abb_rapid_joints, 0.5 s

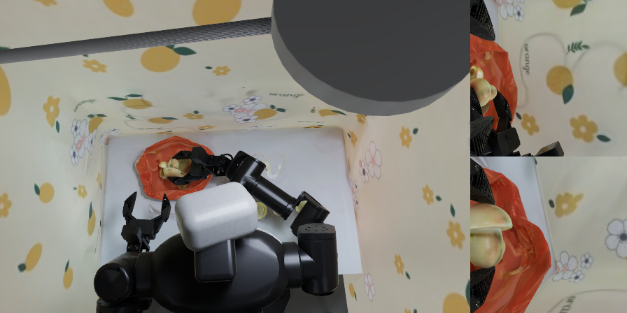R joints -24 -13 53 -88 -16 24 30, 389 197 86, 17 89 -43, 97 -23 -10, 78. L joints 73 7 8 -148 9 -4 -5, 269 236 232, 96 -12 -26, -13 -99 -1, 92. Camera 6 -47 1377, 30 -1 -95, -7 -100 -1
T_ROB_R: MoveAbsJ [-23.8,-13.5,52.9,-88.5,-16.4,24.0,30.3], vmax, fine, tool0;
T_ROB_R: g_MoveTo 77.9;
T_ROB_L: MoveAbsJ [73.0,6.5,8.1,-148.2,8.6,-3.7,-4.9], vmax, fine, tool0;
T_ROB_L: g_MoveTo 92.4;

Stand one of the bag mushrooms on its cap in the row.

T_ROB_R: MoveAbsJ [-23.5,-15.0,52.4,-96.4,-17.8,29.4,28.8], vmax, fine, tool0;
T_ROB_R: g_MoveTo 63.4;
